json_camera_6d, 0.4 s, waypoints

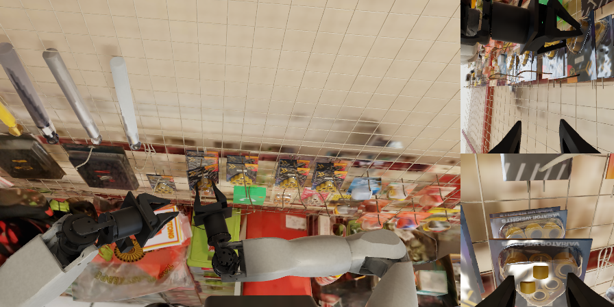R -68 94 1031, -27 -84 48, -96 23 -14, 42. L -136 124 845, 70 -15 70, -56 -73 40, 33. Camera 1434, 1 -49 -87
{"right": {"position": [-0.068, 0.094, 1.031], "rotation": [-0.008, 0.496, 0.868, -0.964, 0.228, -0.139], "gripper": 0.042}, "left": {"position": [-0.136, 0.124, 0.845], "rotation": [-0.453, 0.669, 0.589, -0.557, -0.728, 0.400], "gripper": 0.033}}

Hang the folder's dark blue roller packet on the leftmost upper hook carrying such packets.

{"right": {"position": [-0.073, 0.093, 1.035], "rotation": [-0.015, 0.496, 0.868, -0.972, 0.195, -0.129], "gripper": 0.015}, "left": {"position": [-0.136, 0.125, 0.845], "rotation": [-0.452, 0.669, 0.589, -0.557, -0.728, 0.400], "gripper": 0.035}}
